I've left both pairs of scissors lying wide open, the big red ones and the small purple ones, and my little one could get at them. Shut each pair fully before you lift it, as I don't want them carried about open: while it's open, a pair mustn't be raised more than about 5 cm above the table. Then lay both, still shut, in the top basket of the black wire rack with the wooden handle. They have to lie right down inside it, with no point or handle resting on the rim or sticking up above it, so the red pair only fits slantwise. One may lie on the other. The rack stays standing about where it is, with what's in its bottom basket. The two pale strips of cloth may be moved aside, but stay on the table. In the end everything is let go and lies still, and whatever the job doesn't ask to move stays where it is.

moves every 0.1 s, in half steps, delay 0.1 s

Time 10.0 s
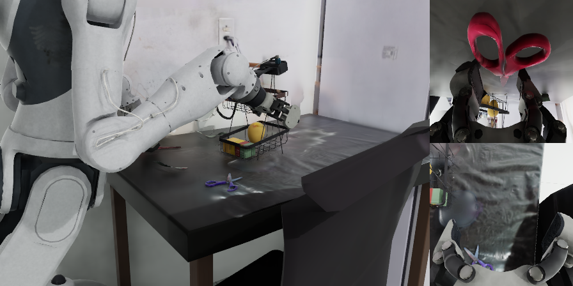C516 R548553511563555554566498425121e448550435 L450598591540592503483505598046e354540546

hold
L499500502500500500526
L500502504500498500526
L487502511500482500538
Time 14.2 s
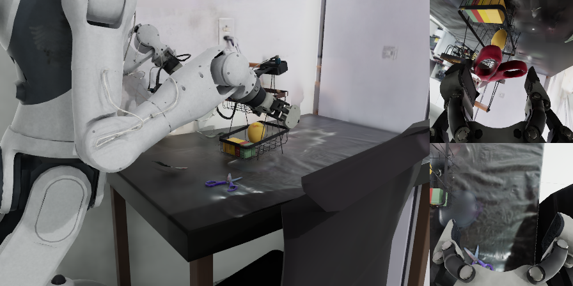C516 R548553511563555554566498425121e448550435 L493546589565576497464534587070e385544568

L619458470519492507490
L619460470522492506490
L615464470522494506490
L608470470521494508490e612430526
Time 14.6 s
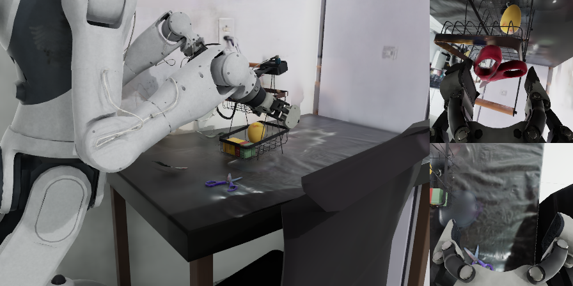C516 R548553511563555554566498425121e448550435 L517539583561578510457522587070e407535580

L591480479519492507490e593440508
L576488484519494504490
L543504493512496503490
L517516498508496502490
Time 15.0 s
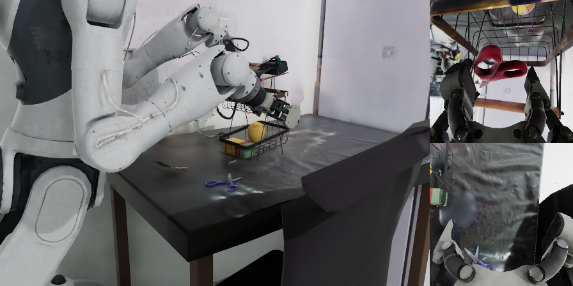C516 R548553511563555554566498425121e448550435 L534536578558578523452510587069e424525581

L504512505
L502504501
hold
hold
